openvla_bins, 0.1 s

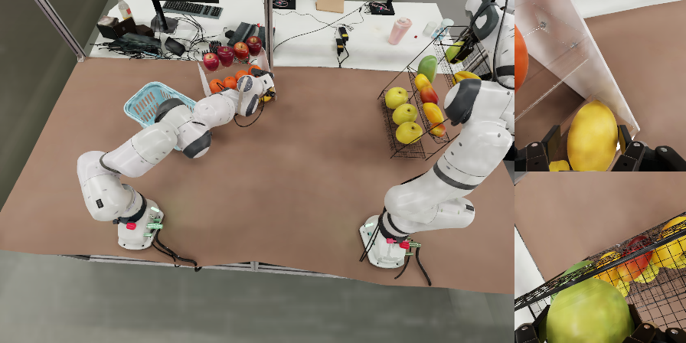R 834 -492 1046, 3 26 97, -48 85 -21, 80. L 50 -440 1401, 29 -18 94, 92 33 -22, 69. Camera 1112, 1 -44 -90

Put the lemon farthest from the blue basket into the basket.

128 128 128 128 128 128 114 128 128 128 128 128 128 196
